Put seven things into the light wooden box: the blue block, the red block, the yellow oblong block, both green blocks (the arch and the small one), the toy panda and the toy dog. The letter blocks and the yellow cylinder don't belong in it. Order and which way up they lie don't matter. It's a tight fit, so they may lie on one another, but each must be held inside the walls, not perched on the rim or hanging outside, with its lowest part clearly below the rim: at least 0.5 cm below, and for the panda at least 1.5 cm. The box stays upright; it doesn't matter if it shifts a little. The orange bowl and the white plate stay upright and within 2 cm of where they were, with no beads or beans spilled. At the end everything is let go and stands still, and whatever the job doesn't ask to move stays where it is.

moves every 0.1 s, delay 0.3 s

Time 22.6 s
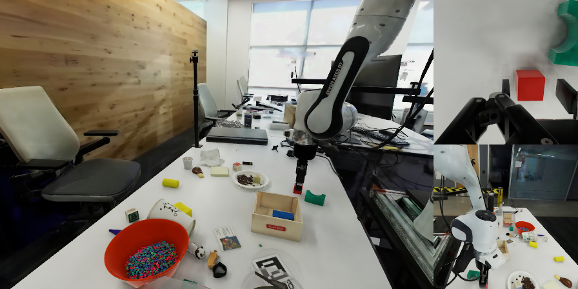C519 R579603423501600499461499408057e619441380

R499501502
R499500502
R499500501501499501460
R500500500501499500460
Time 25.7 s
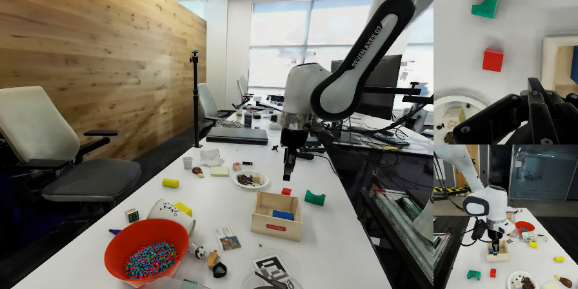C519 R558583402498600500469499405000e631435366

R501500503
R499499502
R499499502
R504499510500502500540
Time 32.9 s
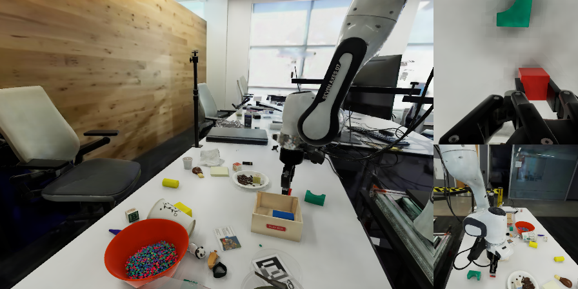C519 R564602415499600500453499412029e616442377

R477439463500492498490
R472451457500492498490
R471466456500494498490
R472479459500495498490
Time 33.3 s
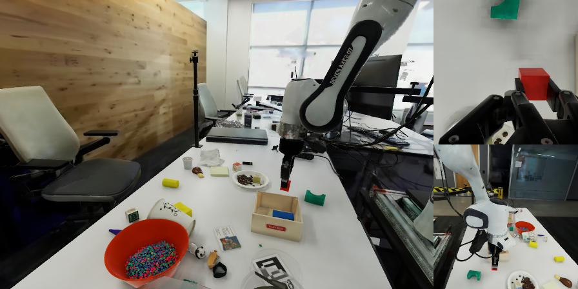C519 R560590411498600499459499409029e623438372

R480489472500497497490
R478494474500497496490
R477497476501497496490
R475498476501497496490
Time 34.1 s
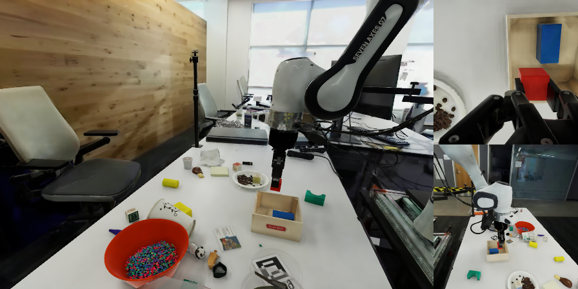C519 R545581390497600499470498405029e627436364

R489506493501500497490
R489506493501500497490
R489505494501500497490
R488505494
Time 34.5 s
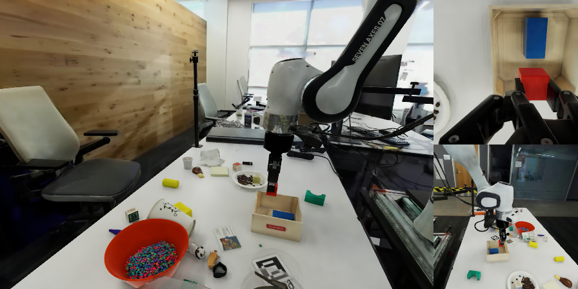C519 R542583386497600498472498404029e624436364

R488505495
R489504496501500498490
R491503498
R492502499
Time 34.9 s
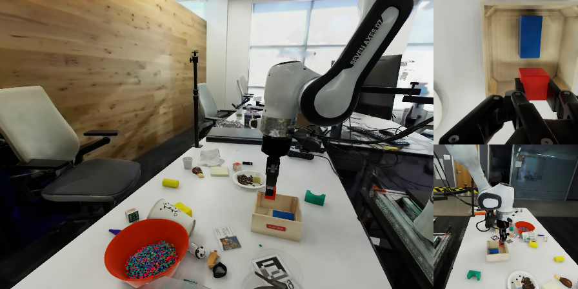C519 R541584384498600498473498404029e622437365

R493501500
R494500500
R494500500
R494500500
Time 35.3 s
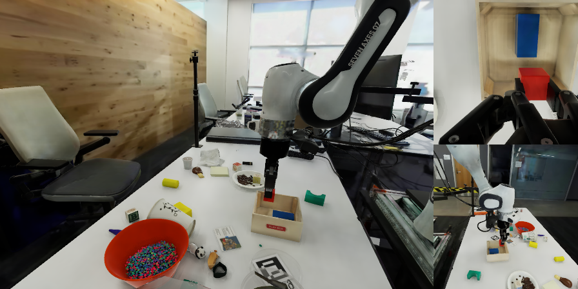C519 R540585383499600498474498404029e621438365

R495500500
R497500501
hold
R502500502
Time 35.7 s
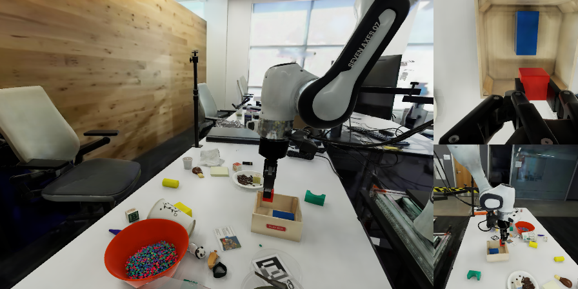C519 R538585383499600499474499404029e620438365

R502499502
R502499501
hold
hold
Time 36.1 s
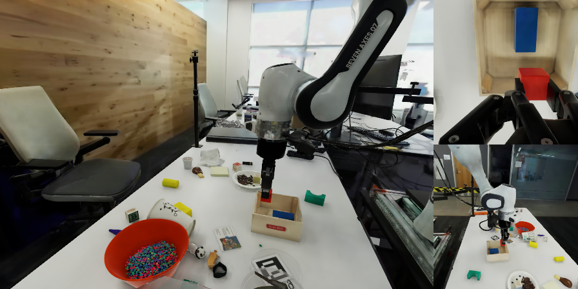C519 R538585383500600499473499404029e619438365

hold
R501506501
R501513502
R501521502
R499527501
R496529501
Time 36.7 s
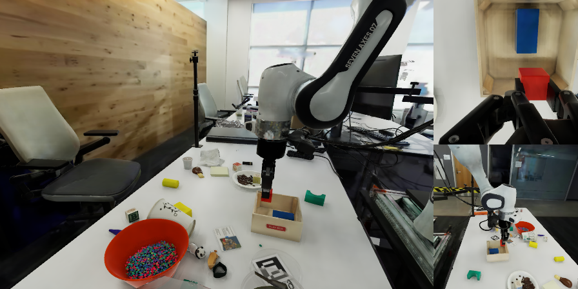C519 R538586383501600499473499404029e618439365

R494529501
R494521501
R493519501
R493516501501501503490
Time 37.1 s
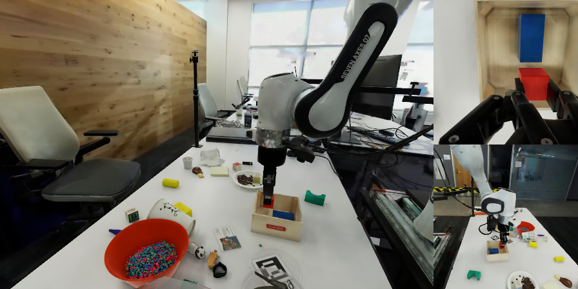C519 R540593383502600499473499404029e614441367

R493514501501501503490
R494513501501500503490
R494512501501500503490
R494512501500500503490
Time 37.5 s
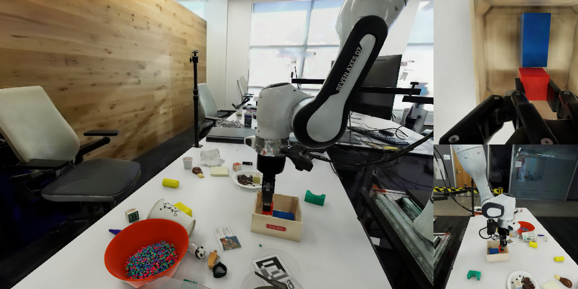C519 R540597384503600499473500404029e610443368

R494512501500500503490
R494512501500500503490
R494509501500500503490
R494507501500500504490
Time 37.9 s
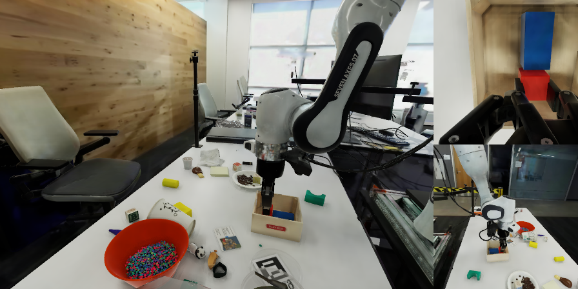C519 R540600384503600499473500404029e608445369

R494504501501500504490
R495503501501500503490
R495502501500500503490
R495502501500501503490
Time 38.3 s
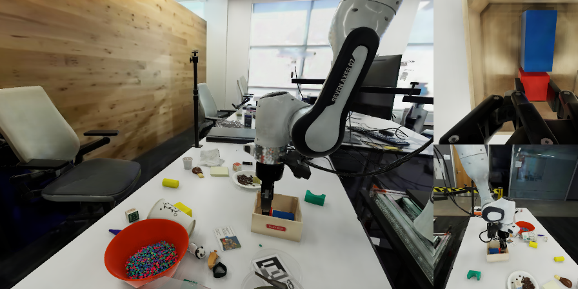C519 R539602384503600499473500404029e606446369

R496502500500501503514
R499502500500501502509
R501501500500500501509
hold
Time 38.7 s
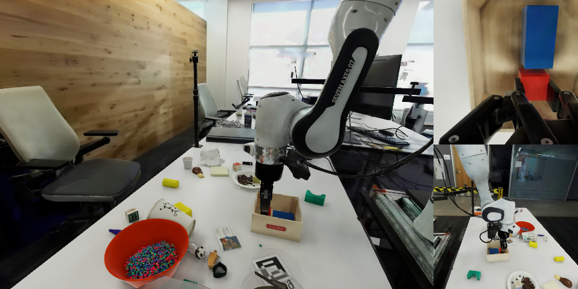C519 R538602384501600500473500404029e606446369

R502499500
R502499500
R502499500
R502499500
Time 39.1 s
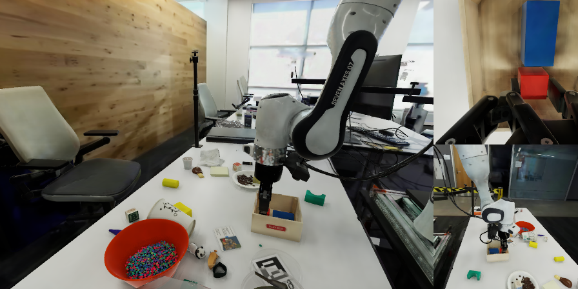C519 R538603384500600500473500404038e605446369

R502499500
hold
hold
R500498500
R500498500
R500498500
R500498500
R500498500
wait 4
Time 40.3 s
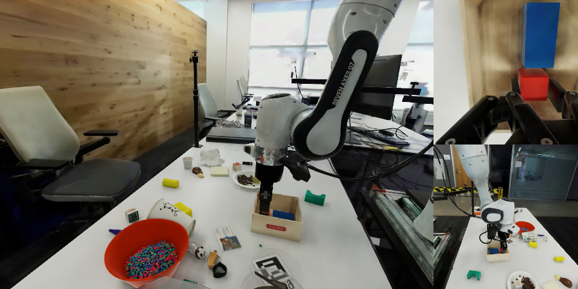C519 R538602384500600500473500404038e606446369

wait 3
R501495500
R502491499
R503485499
R504481498
R505474498
R505468498
R510463500499494498500
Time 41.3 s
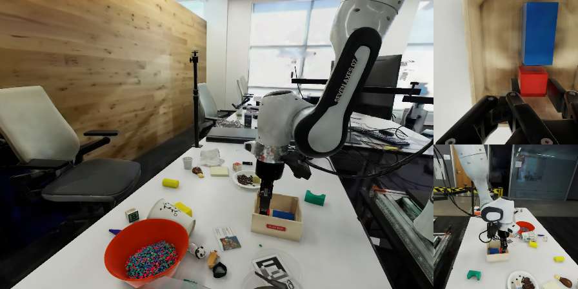C519 R538600384498600500473500404038e608444369

R515460503499487498500
R526466508499481498540
R534473512499477498540
R541481514499476498540
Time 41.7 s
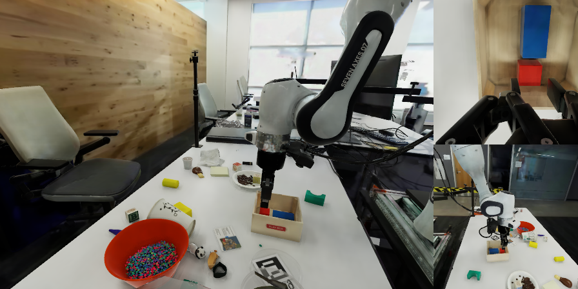C519 R539590385499600500478500402038e616440367

R543487515499475499538
R543490515499474499529
R542492516499474499520
R541493517499474499510
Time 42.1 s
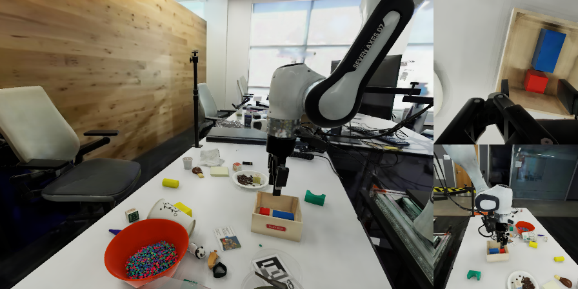C519 R549584390499600500502500400068e626436365

R540493517499474500500
R539494517499474500500
R538494517499474500500
R538495518500474500500
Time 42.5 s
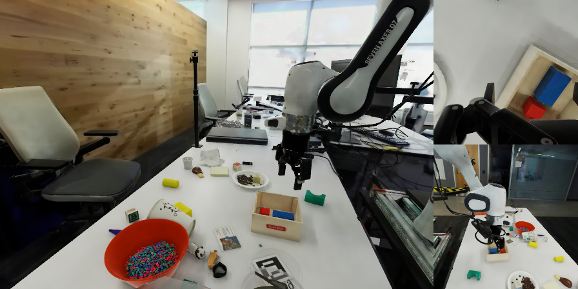C519 R561583395500600500529500404088e634434363

R538496518500474500500
R538498519500474500500
R537500520500474501500
R525500515500481501500
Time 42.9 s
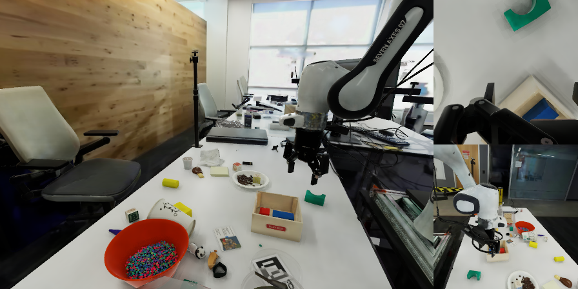C519 R573583401501600499553499415087e641433362

R521504514501482501500
R516507513502483501500
R515510513502484501500
R512509512502488501500
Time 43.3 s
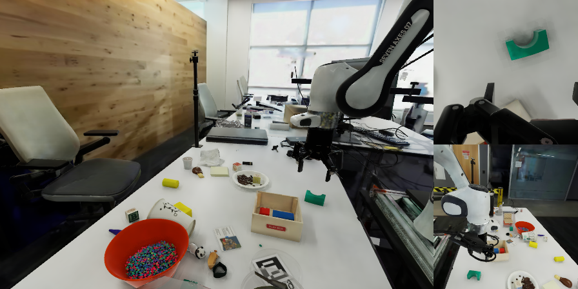C519 R583583405501600497570497428087e646432362

R507511511501489500500
R504512510501490500500
R501513510501491500500
R500514510502492500500
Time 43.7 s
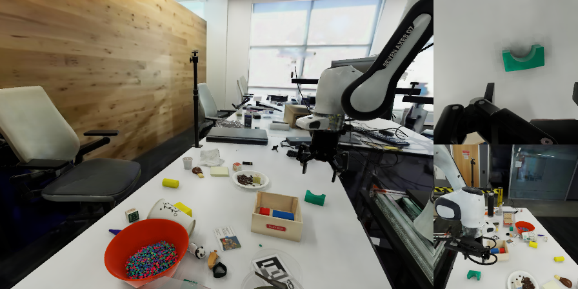C519 R587585406501600498579498438087e646432363

R499515509501493500500
R499515508501493500500
R498514507501494500500
R497511506501496500500
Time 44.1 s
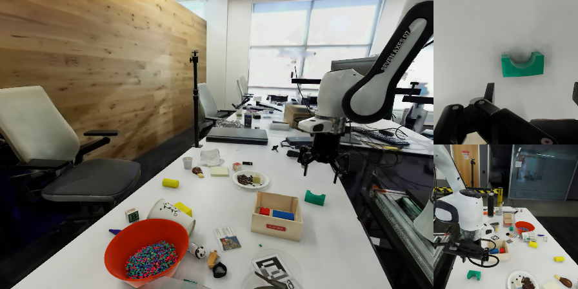C519 R589588407500600498583499445087e644433364

R495508505
R495506504
R494504504
R494504504
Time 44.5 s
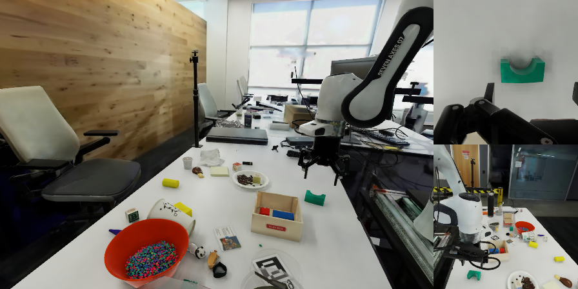C519 R590590408501600498586498449087e642433366

R494504505
R495504504
R496503504
R497502503
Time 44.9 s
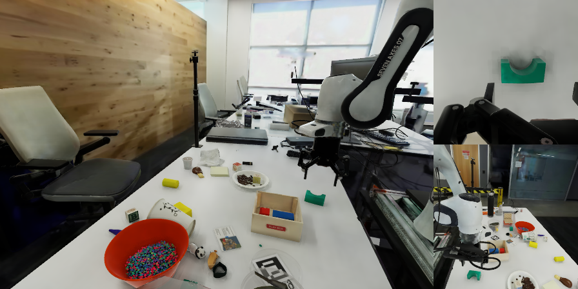C519 R589591408501600499586499449087e641433366

R497500503
R498500502
R499499500
hold
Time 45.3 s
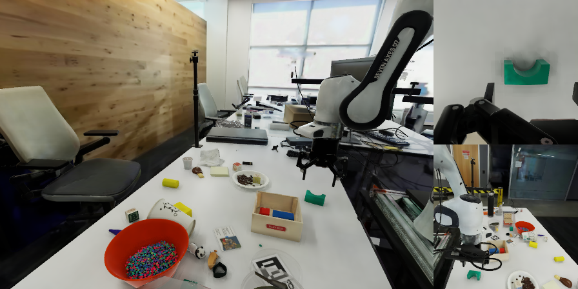C519 R589592409501600499586499449087e639433367

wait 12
R501506499
R501513499
R501519500500501500500
R501524502
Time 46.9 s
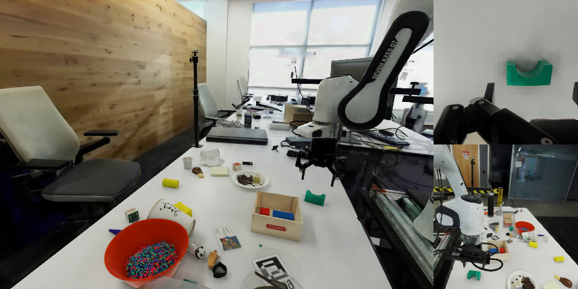C519 R588592409501600499586499449087e638434368

R501526504
R501527505
R499525505
R498523506
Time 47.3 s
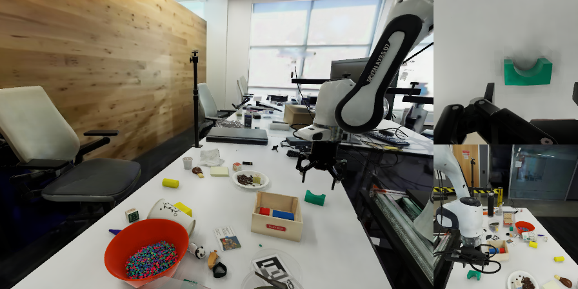C519 R589595408500600498585499448087e634435369

R497520508
R497518509
R498515510
R498513510
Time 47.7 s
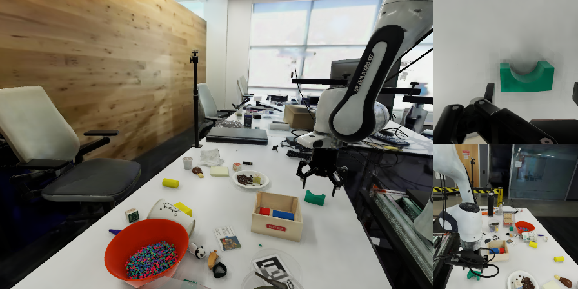C519 R589600407500600498585499448087e627437371

R498510509
R498508508
R498507508
R498507508
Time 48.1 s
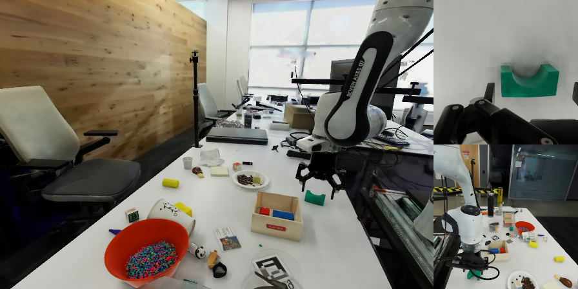C519 R589603407501600498585498448087e624438373

R498506508501501500460
R499506507501501500460
R499505504500500500460
R499503502500500500460
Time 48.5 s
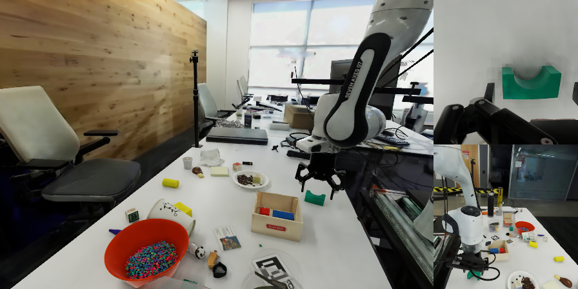C519 R589603408500600499585499448085e623439374

R500501501500500500460
R501498499500500500460e502498496
R501498499500500500460
R501498499500500500460
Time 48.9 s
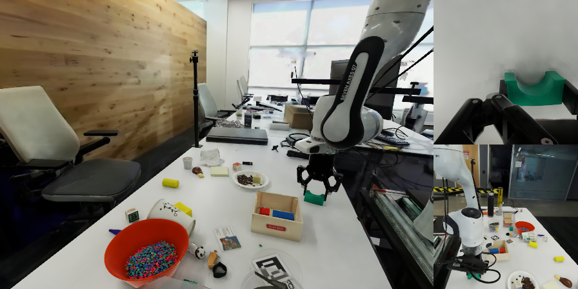C519 R589604409500600499585499448062e621439375

R501498498
R500498498
R500498498
R500498498
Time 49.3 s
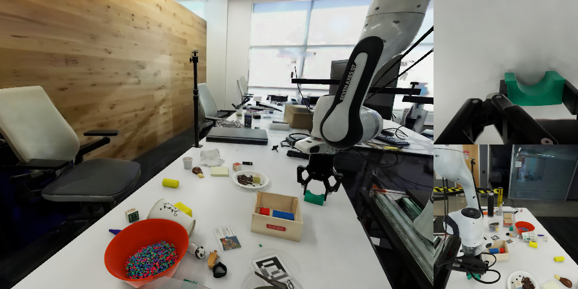C519 R589604410500600499585499448062e621439375

R501493497
R502488497
R502481496
R501475493499499500490
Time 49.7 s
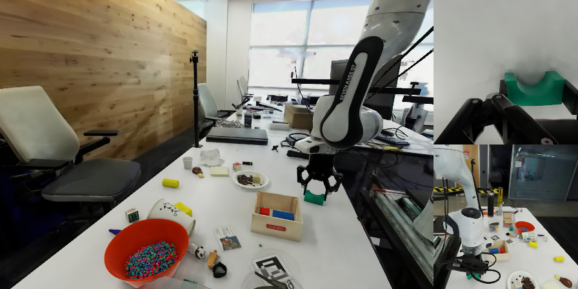C519 R589604410500600499585499448062e621439374

R493464486498497500490
R485454480498496500490
R470447472498494501490
R459443468499492501490
